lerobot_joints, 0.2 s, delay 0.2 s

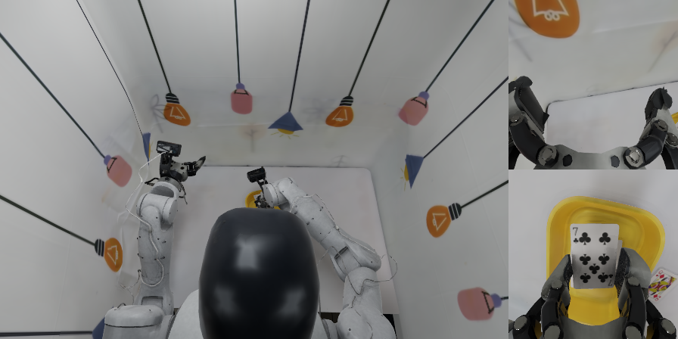R joints -34 -71 31 -81 -40 24 77, 483 -42 94, 24 21 -95, 43 -90 -9, 55. L joints 72 -83 -92 -117 76 -6 -54, 557 236 335, 94 -16 -29, -17 -99 -1, 120. Camera 26 -8 1228, 47 1 -88, 3 -100 1
{"right_j1.pos": -34.4, "right_j2.pos": -71.1, "right_j3.pos": 31.4, "right_j4.pos": -80.5, "right_j5.pos": -40.0, "right_j6.pos": 23.6, "right_j7.pos": 76.6, "right_grip.pos": 45, "left_j1.pos": 71.6, "left_j2.pos": -83.2, "left_j3.pos": -91.9, "left_j4.pos": -117.4, "left_j5.pos": 76.2, "left_j6.pos": -6.1, "left_j7.pos": -54.4, "left_grip.pos": 100}

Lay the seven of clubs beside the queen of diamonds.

{"right_j1.pos": -35.9, "right_j2.pos": -66.7, "right_j3.pos": 31.8, "right_j4.pos": -85.2, "right_j5.pos": -40.7, "right_j6.pos": 26.4, "right_j7.pos": 76.8, "right_grip.pos": 39, "left_j1.pos": 71.6, "left_j2.pos": -83.2, "left_j3.pos": -91.9, "left_j4.pos": -117.4, "left_j5.pos": 76.2, "left_j6.pos": -6.1, "left_j7.pos": -54.4, "left_grip.pos": 100}
